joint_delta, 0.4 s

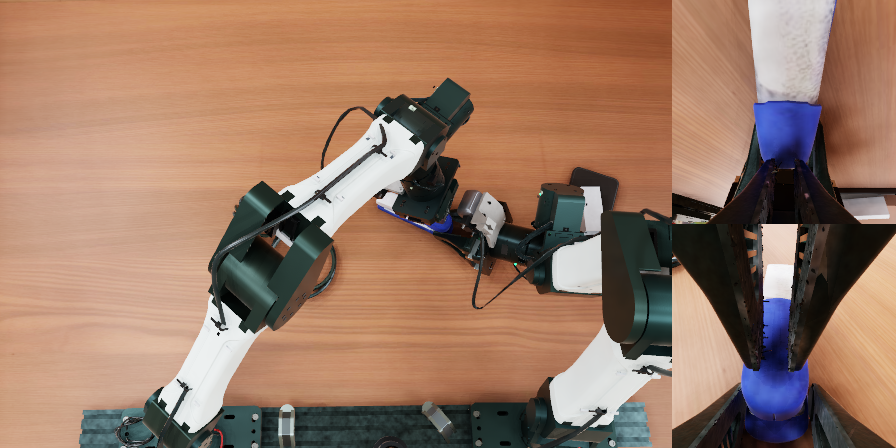R joints -4 109 26 31 -56 -48, 308 -136 13, 41 79 -45, 89 -46 1, 34. L joints -42 135 112 -61 23 -106, 314 -122 54, -19 -36 -91, 89 -45 -1, 8. Camera 20 24 888, 32 2 -95, -1 -100 -2

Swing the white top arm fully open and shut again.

R499494503493500497536 L528441488487498513501
